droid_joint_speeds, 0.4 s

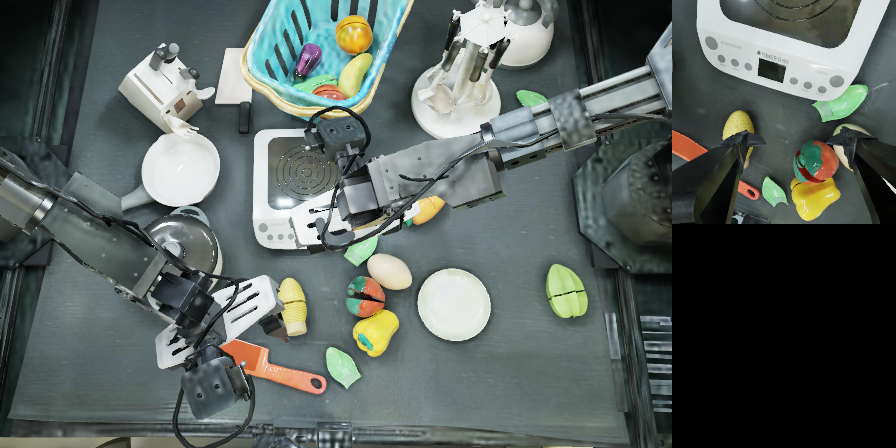R joints 11 14 10 -9 53 89, -70 -24 97, 8 24 -97, 31 -93 -20, 65. L joints -28 6 24 -4 27 42, -217 73 98, -27 -43 -86, 42 -86 30, 65. Camera -296 -23 818, 32 0 -95, 1 -100 0

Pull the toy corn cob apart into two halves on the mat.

[-0.16, 0.31, -0.43, 0.49, 0.34, -0.11, 0.00, -0.05, 0.35, -0.57, 0.28, 0.80, 0.12, 0.00]
